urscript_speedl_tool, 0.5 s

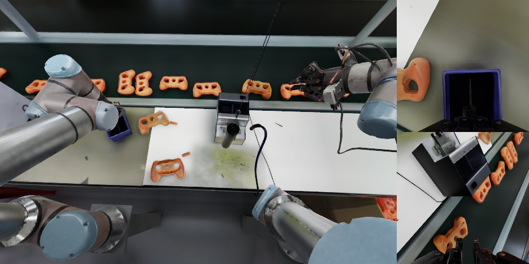R 331 513 404, -45 74 49, -50 -67 55, 17. L -381 677 358, 1 100 -1, -91 1 -42, 3. Camera 757, -2 92 40, 100 2 0

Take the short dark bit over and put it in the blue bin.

speedl(in_tool([0.000, 0.000, 0.000, 0.00, 0.00, 0.00]), a=5) # right
rq_move(208) # right
speedl(in_tool([0.000, -0.003, -0.001, 0.00, 0.00, 0.00]), a=5) # left
rq_move(254) # left
